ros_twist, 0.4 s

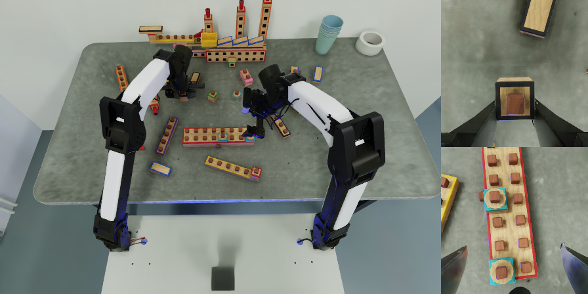R 357 -85 103, 7 50 -86, 99 -10 2, 86. L 508 139 58, 26 1 -97, 3 -100 -1, 31. Camera -125 -9 823, 48 1 -88, -1 -100 -1

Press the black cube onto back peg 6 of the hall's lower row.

right_twist: {linear: {x: 0.010, y: -0.114, z: 0.047}, angular: {x: -0.05, y: -0.11, z: -0.27}}
right_gripper: {position: 0.086}
left_twist: {linear: {x: -0.080, y: -0.104, z: 0.032}, angular: {x: 0.00, y: 0.00, z: -0.03}}
left_gripper: {position: 0.000}
